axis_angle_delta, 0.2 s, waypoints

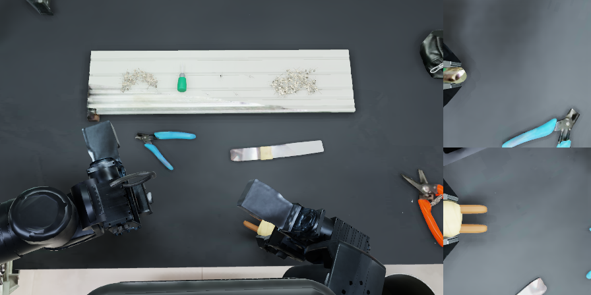R 241 -118 36, 16 30 -94, 87 -49 -1, 40. L 276 137 35, 4 2 -100, 32 -95 0, 18. Camera 149 -4 863, 29 -3 -96, -1 -100 3

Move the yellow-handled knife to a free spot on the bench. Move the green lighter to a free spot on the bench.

right position: 0.5 0.0 3.0; rotation: -0.05 -0.87 0.49 1.3; gripper: 0.0
left position: 0.3 -0.1 3.0; rotation: -0.59 -0.80 0.14 0.6; gripper: 0.0
